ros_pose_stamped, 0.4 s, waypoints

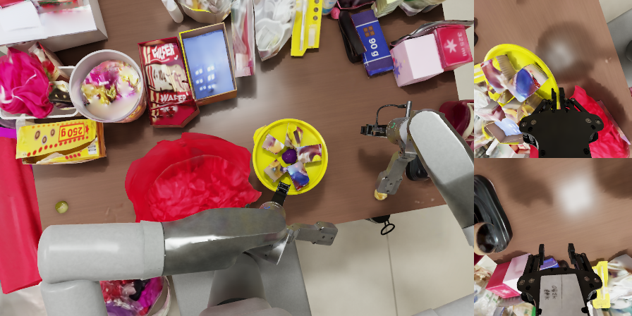R 388 -424 137, 9 0 -100, 32 95 3, 42. L 295 -169 167, 23 -30 -92, -80 48 -36, 5. Camera 358 -74 1175, 4 -1 -100, -20 -98 0
right_pose: {position: {x: 0.3881, y: -0.4241, z: 0.1369}, orientation: {x: 0.161, y: 0.986, z: 0.009, w: 0.043}}
right_gripper: {position: 0.0418}
left_pose: {position: {x: 0.2947, y: -0.1693, z: 0.1673}, orientation: {x: -0.474, y: 0.859, z: -0.193, w: 0.029}}
left_gripper: {position: 0.0051}

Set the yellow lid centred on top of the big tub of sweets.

right_pose: {position: {x: 0.3883, y: -0.4244, z: 0.1367}, orientation: {x: 0.161, y: 0.986, z: 0.008, w: 0.043}}
right_gripper: {position: 0.0419}
left_pose: {position: {x: 0.3194, y: -0.1361, z: 0.2074}, orientation: {x: -0.475, y: 0.857, z: -0.196, w: 0.032}}
left_gripper: {position: 0.0000}
